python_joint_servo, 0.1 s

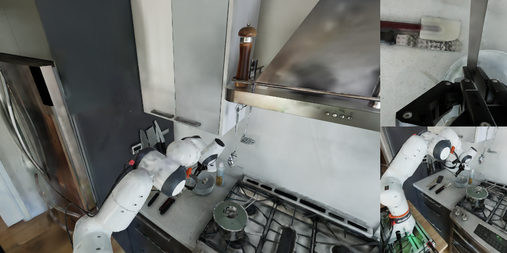R joints -16 43 26 -84 12 119 70, 689 139 138, -12 45 -88, 96 27 1, 13. Camera -64 -490 988, 67 60 -44, 66 -75 0
arm.servo_j([-0.286, 0.742, 0.446, -1.465, 0.210, 2.076, 1.229])
arm.gripper.move(0.013)

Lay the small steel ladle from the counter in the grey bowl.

arm.servo_j([-0.208, 0.890, 0.391, -1.255, 0.252, 2.053, 1.327])
arm.gripper.move(0.000)
